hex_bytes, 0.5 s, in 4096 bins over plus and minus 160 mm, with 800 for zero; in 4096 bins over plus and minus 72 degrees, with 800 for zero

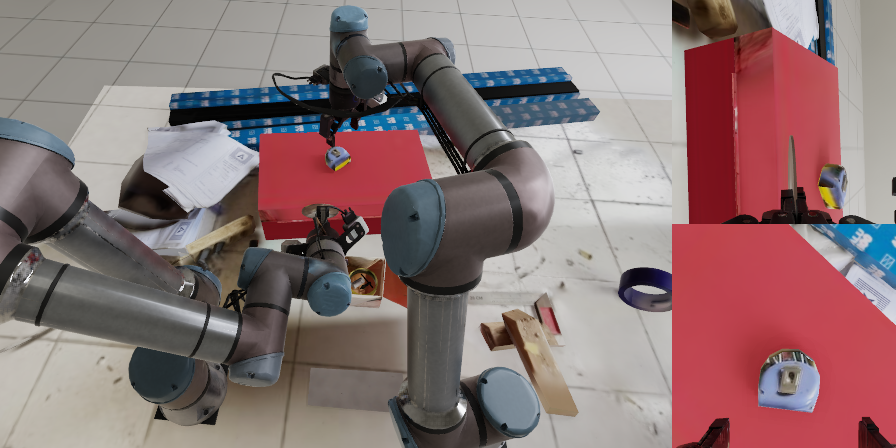R 30 681 762, -1 100 1, 69 0 72, 87. L -23 733 531, -7 47 88, 1 -88 47, 3. Camera 939, 1 82 57, 100 -2 0

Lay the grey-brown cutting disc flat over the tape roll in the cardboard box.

80080080080080080003463C6F773F95F57FA00FF7
